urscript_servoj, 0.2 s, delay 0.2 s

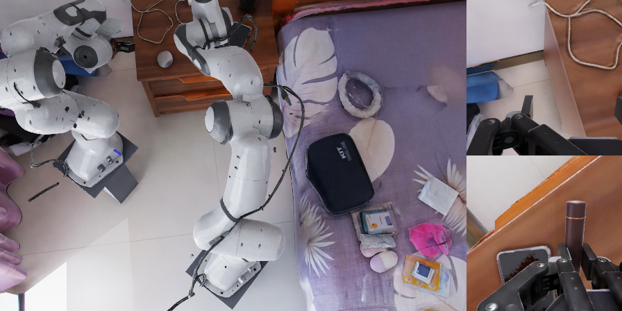R joints 28 54 26 -73 -25 121 48, 519 229 501, 0 -1 -100, -15 99 -1, 19. L joints 19 -23 24 -168 143 178 50, 306 470 584, 50 29 -81, 50 -87 0, 88. Camera -189 -431 2303, 23 18 -96, 61 -79 0
servoj([0.4930, 0.9430, 0.4486, -1.2740, -0.4344, 2.1147, 0.8369]) # right
rq_move(200) # right
servoj([0.3373, -0.4053, 0.4209, -2.9296, 2.4989, 3.1114, 0.8809]) # left
rq_move(1) # left

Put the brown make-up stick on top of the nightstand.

servoj([0.5717, 1.0668, 0.4552, -1.0968, -0.4573, 2.0704, 0.7587]) # right
rq_move(255) # right
servoj([0.3513, -0.3896, 0.3903, -2.9173, 2.5308, 3.1220, 0.8314]) # left
rq_move(0) # left
